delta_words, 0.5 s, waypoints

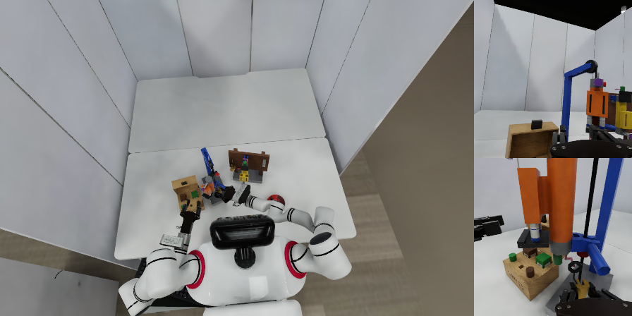R -109 1233 508, -78 44 44, 49 1 87, 22. L -224 1140 411, 19 -7 98, 98 -9 -19, 43. Camera 1326, -2 87 50, 100 2 0

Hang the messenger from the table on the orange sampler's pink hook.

R left 12 down 2 away 7 tipaway 0 close 11 L left 53 down 47 away 17 tipnear 14 ccw 12 tipright 1 close 1
